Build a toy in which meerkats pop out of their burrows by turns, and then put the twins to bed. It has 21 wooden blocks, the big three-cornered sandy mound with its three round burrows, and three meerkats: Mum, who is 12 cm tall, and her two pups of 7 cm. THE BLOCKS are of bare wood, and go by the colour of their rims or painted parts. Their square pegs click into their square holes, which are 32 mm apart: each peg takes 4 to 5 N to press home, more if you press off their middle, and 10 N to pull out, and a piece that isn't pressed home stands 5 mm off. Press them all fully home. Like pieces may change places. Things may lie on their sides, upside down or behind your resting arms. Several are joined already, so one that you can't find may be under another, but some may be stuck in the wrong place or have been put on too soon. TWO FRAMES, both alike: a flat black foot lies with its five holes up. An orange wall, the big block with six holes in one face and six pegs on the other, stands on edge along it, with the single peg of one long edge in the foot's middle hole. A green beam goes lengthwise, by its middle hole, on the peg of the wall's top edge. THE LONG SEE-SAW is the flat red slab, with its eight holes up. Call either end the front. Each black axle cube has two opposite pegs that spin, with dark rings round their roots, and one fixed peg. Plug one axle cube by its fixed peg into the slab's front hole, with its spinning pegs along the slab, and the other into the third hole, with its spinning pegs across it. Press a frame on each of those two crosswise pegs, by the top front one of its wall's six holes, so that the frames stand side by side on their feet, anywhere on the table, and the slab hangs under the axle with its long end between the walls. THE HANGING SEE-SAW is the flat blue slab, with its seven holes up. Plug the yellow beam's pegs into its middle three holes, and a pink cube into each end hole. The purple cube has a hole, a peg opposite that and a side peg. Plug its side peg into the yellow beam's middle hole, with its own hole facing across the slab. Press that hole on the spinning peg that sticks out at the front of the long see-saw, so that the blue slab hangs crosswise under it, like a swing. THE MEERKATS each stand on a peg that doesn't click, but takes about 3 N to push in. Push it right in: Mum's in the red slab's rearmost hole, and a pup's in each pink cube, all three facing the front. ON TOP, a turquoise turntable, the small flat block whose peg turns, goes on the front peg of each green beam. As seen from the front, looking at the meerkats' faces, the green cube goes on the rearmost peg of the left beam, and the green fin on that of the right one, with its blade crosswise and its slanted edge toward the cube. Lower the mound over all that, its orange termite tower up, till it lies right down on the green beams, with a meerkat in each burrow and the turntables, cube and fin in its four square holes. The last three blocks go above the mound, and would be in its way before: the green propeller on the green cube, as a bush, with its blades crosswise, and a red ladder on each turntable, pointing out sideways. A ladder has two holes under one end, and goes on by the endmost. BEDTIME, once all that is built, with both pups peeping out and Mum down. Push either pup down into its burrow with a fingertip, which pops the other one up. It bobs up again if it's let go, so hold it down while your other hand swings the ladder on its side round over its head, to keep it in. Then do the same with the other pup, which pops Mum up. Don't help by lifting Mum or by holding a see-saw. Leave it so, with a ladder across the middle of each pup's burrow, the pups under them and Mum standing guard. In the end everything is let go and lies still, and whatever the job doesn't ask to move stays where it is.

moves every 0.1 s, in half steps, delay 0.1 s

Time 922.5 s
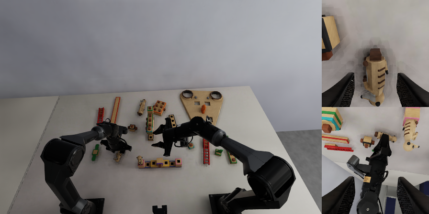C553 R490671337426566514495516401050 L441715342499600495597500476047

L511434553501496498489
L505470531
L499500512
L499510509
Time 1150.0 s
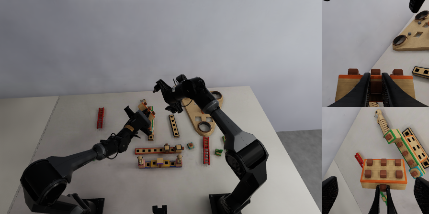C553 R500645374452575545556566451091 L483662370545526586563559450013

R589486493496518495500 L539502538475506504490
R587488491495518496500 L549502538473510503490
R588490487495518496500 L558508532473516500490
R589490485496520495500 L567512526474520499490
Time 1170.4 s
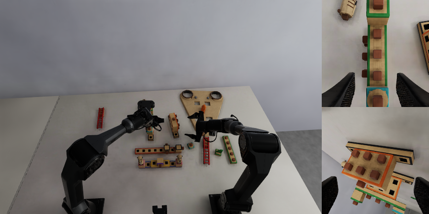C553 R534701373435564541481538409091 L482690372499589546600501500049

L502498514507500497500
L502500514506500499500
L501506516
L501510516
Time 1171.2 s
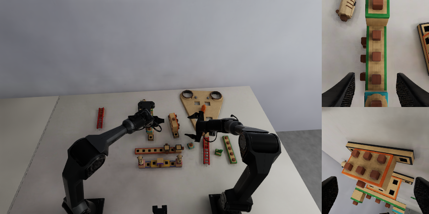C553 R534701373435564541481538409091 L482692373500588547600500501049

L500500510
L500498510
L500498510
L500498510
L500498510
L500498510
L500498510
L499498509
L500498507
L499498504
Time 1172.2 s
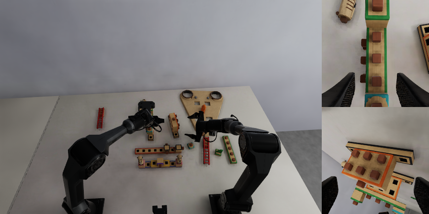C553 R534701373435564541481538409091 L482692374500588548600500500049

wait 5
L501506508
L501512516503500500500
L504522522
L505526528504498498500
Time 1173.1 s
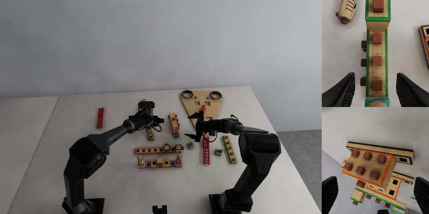C553 R534701373435564541481538409091 L482694375499587549600500500049

L505518521
L503516517
L503516517
L503516517
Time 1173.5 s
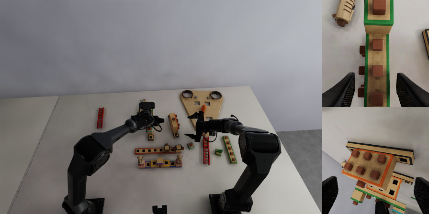C553 R534701373435564541481538409091 L482698378499587550600500501049

L502512514
L502510511
L502508511
L503510512
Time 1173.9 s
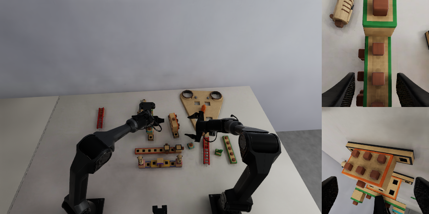C553 R534701373435564541481538409091 L482701380499587550600500501049

L503510512
L503510510
L503504507
L502500504
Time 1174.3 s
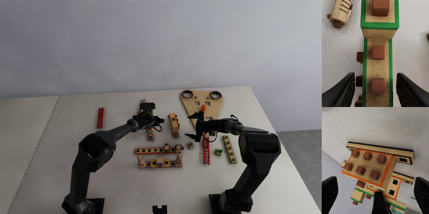C553 R534701373435564541481538409091 L482703381499587550600500501049

L502496504
L502496504
L502496504
L502496501
L502496501
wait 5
L502498501500500500460
L500498500500500500460
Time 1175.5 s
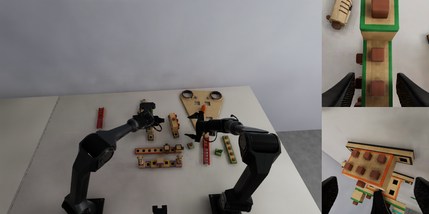C553 R534701373435564541481538409091 L482704382500587550600500501049

L500500500500500500466
L500500500500500500470
L500500500500500500470
L500500500500500500470
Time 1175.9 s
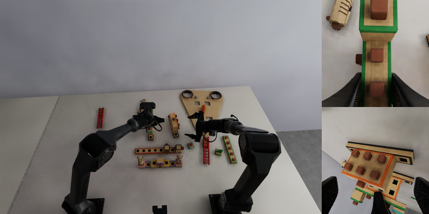C553 R534701373435564541481538409091 L482703382500586550600500501031

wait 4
L500490500
L498478499
L502454487
L507432473
L512444457501496498490
L518464451
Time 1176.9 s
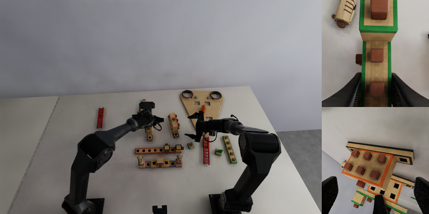C553 R534701373435564541481538409091 L481700380498587549600501502031

L518486451504496498490
L508496461
L504500481
L505500494
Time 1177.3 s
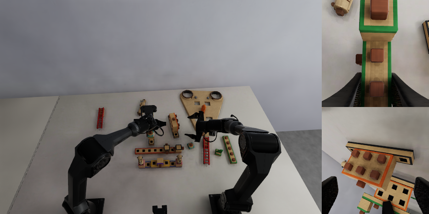C553 R534701373435564541481538409091 L484700373497587549600502504031

L506502499
L504498501
L503500500
L503506500
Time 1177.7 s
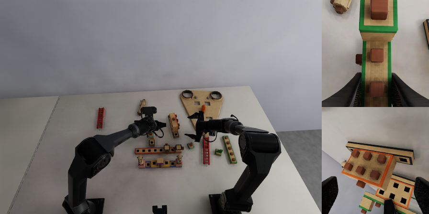C553 R534701373435564541481538409091 L484701373497587550600501505031

L503504500
L503508500
L503510500
L503510500
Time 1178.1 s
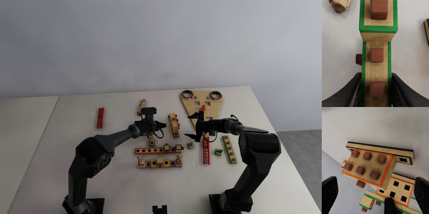C553 R534701373435564541481538409091 L484702373497586550600500505031

L502504497
hold
hold
hold
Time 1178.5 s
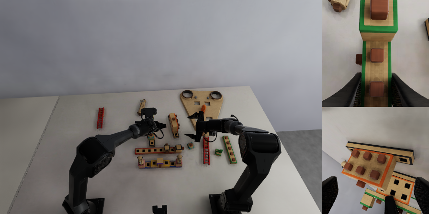C553 R534701373435564541481538409091 L484703373497586550600500505031

L501500498500502500520
L501500498500502500520
L501500498500502500515
hold
L498500496
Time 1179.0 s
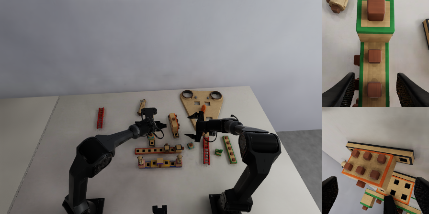C553 R534701373435564541481538409091 L484703373498586551600499504050

L498500496
L498500496
L497492490
L496482485
L498464476
L497450466
L497434470
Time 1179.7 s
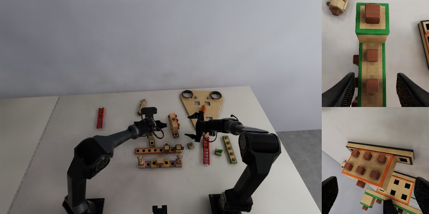C553 R534701373435564541481538409091 L485701373500585552600498503050

L495424477
L494404498
L492384514496500502500
L482390546494508501500
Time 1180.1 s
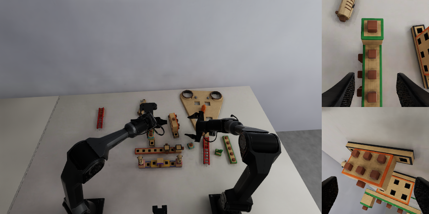C553 R534701373435564541481538409091 L485686371499585552600499503050

L466406574492512501500
L459452584493514503500
L458496578493514503500
L461522571493514503500
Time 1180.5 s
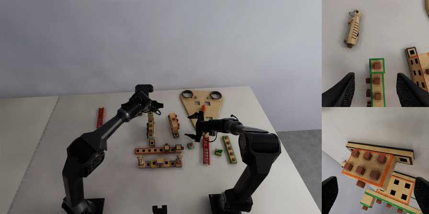C553 R534701373435564541481538409091 L481671383502585552600499497050

L476522547493510503500
L476524547497510500500
L473530552498508499500
L470538562501510498500
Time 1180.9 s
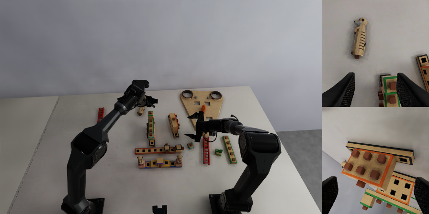C553 R534701373435564541481538409091 L475673392503586550600501493050

L478530548501508498500
L479536546501506498500
L478544548501506498500
L474554553504508498500
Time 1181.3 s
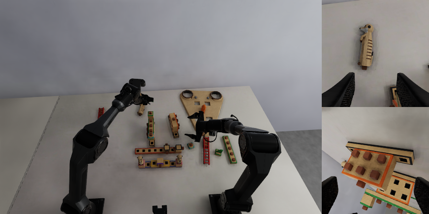C553 R534701373435564541481538409091 L470680401505586550599501489050

L480542538502506497500
L486554527
L491570516
L495574511500502497500
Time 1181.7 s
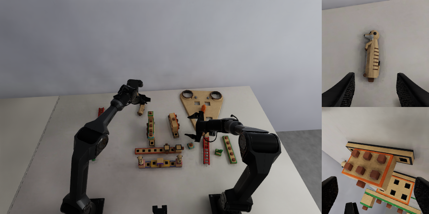C553 R534701373435564541481538409091 L466687407507585552599501486050

L494574508
L493562507
L494550505501502498500
L495544506
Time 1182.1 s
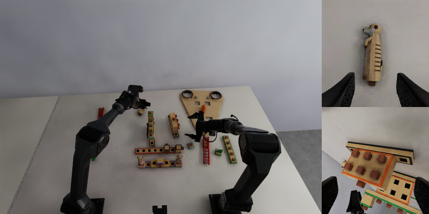C553 R534701373435564541481538409091 L465698408508585552599500485050

L499538509
L499532509
L498528506
L496522505
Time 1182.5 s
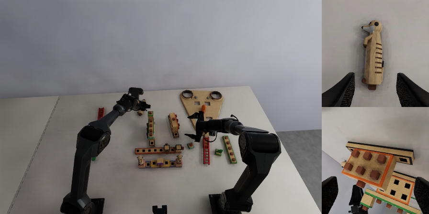C553 R534701373435564541481538409091 L465703409508585553599500485050

L498520506
L499520509
L497522510
L500516510
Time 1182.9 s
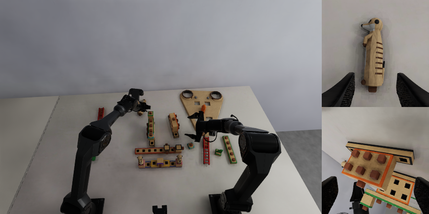C553 R534701373435564541481538409091 L465706410508585552599500485050

L499506509
L500502507
L500500507
L501500506
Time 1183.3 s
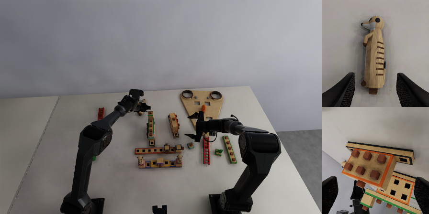C553 R534701373435564541481538409091 L465707410508585552599500485050

L499502504
L499502504
L499502504
L499502504
L499502504
L499502504
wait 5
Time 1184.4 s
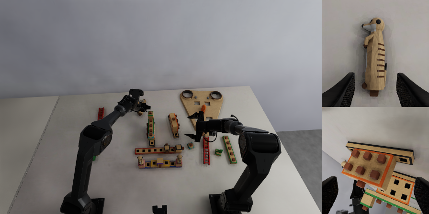C553 R534701373435564541481538409091 L464708411508585552599500484050

L502508504
L505516511
L504528518498502499500
L505536521
L502526514
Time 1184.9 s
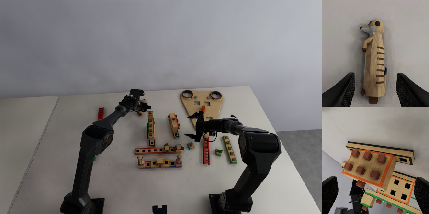C553 R534701373435564541481538409091 L465710413508585552599500484050

L503524512
L503522512
L503522512
L501518508
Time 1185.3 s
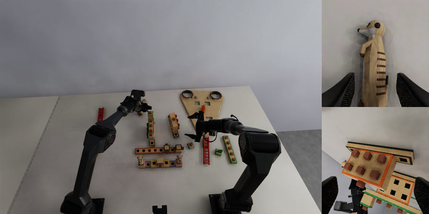C553 R534701373435564541481538409091 L465715416509585552599500483050

L501516506
L501514506
L501514506
L500512503
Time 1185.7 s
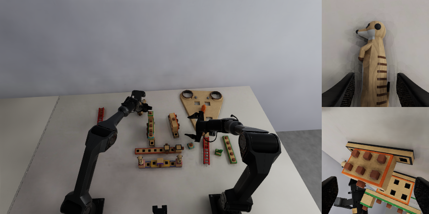C553 R534701373435564541481538409091 L466717417509585552599500483050

L500512503
L500514503
L500510500
L500508497
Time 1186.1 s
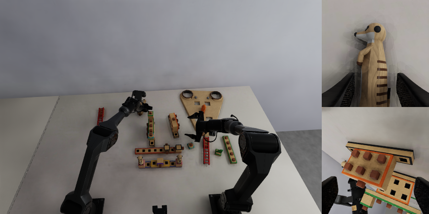C553 R534701373435564541481538409091 L466719419510584553599500483050

L498504496
L499502494
L497504493
L497504493
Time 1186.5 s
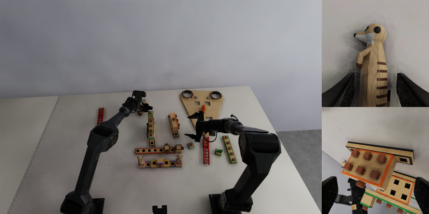C553 R534701373435564541481538409091 L466720419510584553599499483050

L497504493
L497504493
L497504493
L497504493
L497502493
L499502494
L499502494
L497504493
L497506490497502500500
L497506490
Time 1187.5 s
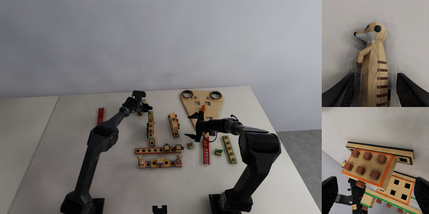C553 R534701373435564541481538409091 L466720419509585552599500483050

L499504492
hold
L501496498
L501496498
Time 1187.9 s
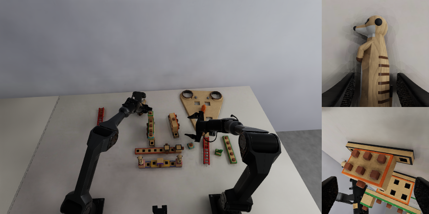C553 R534701373435564541481538409091 L466721418509586551598500482050

L501494498
L501494498
L501496498
L501494498
L501494498
L501496498
L501496498
L501494498
L501494498501500498460
L501496498501500498460
L501494498500500500466
L501494498500500500467
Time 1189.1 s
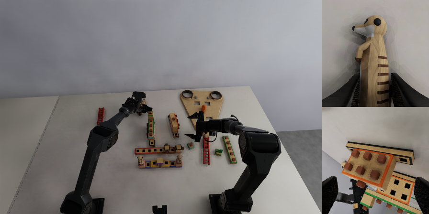C553 R534701373435564541481538409091 L466721418510585551598500482035

L501494498500500500467
L501494498
L501494498
L501494498
L501494498
L501496498
L501496498
L501496498
L501496498
L501496498
L501496498
L501496498
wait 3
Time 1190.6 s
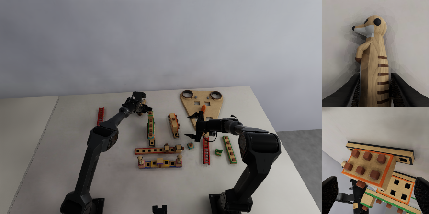C553 R534701373435564541481538409091 L466721418509586551598500482035

hold
R481488492493500507492 L499490502
R462474485486500512492 L499482502
R444458475479500519482 L500470500
R432444468476498522486 L502460501
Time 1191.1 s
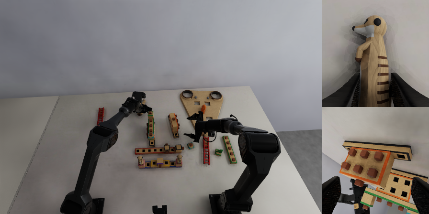C553 R532700371433564538478532408080 L465721417509586550598500483035

R438444470479498522493 L502458504
R438444466478498521485 L504458505
R436444462476498520485 L504456508
R441446462476498517493 L504456508
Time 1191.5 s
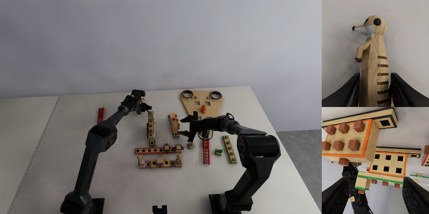C553 R522693366426560530474516405059 L465716417508587549598500483035

R443446456473498517493 L515452511507506500490
R443444452471498516493 L525448513510510503490
R448448455472496515500 L528452515512512504490
R449448451472496512500 L541440515515518506490
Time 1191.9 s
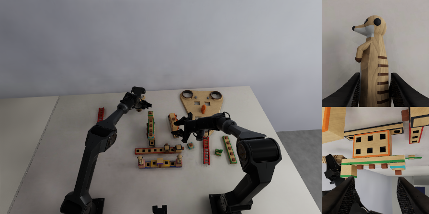C553 R513686360420557521474498404049 L466710418509586551598501480035

R451448448470496511500 L549428513517522510490
R454450447471496509500 L549428513518522513490
R460452446471496509500 L549426511518524513490
R461454445470496508500 L549428508519524514490
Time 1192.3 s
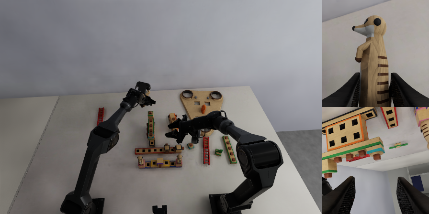C553 R506679353417555510475480405049 L474699420512582556595507470035

R462454443468496507500 L548432505518524516490
R465454443469496505500 L548432498518524516490
R468454442470496503500 L549430493518524516490
R470456442470494501500 L547430489518524516490
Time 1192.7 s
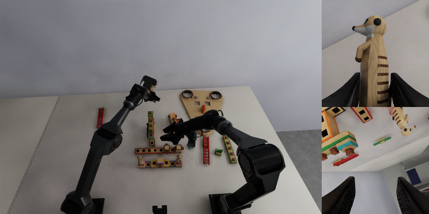C553 R501674345415553501477465409049 L481688420514578561590516460035

R480468459480496500500 L531448495513516512490
R486472465486496499500 L530448489512516511490
R488476469486498499500 L532444479512518511490
R486474465484498498500 L537440472512522514490
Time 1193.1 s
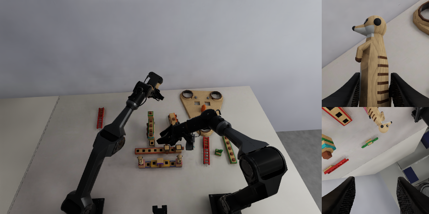C553 R497670338415552492478452415049 L488678418516574565583525450035

R490478473488498499500 L528452481512516511490
R494482484 L526448467510518510490
R496486492 L523442455509522509490
R496488495 L522446456508522506490
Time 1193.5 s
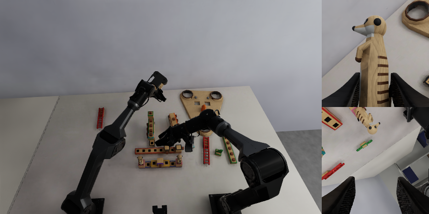C553 R496668335416552488478446418049 L493672412518574565575532442035

R496488495 L516452447506522505490
R499490494 L512466435503522502490
R499490494 L506478423502522501490
R497490493 L503484421500522500490
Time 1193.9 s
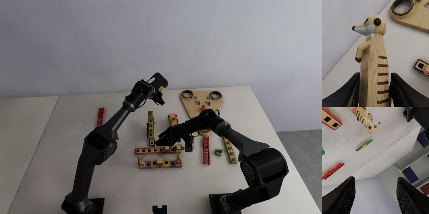C553 R496668335416552488478446418049 L493666401522575562566535434035

R497490493 L505486442501516498490
R497490493 L499490443504514498490
R499490494 L494496437504514498490
R499490494 L493498438501514498490
